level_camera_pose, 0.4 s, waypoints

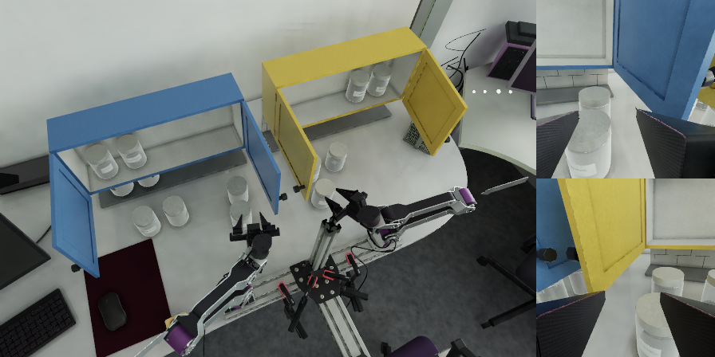R 243 1092 618, -64 23 73, 76 6 64, 58. L -49 1095 533, -10 23 97, 99 -4 12, 57. Camera 1273, 1 85 53, 100 -1 0
R561773405436523573576506564058 L488774383490523597599496512057

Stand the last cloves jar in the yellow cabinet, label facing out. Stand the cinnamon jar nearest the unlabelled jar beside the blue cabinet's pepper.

R567782405458534584589500545088 L484783379465535587593500538088
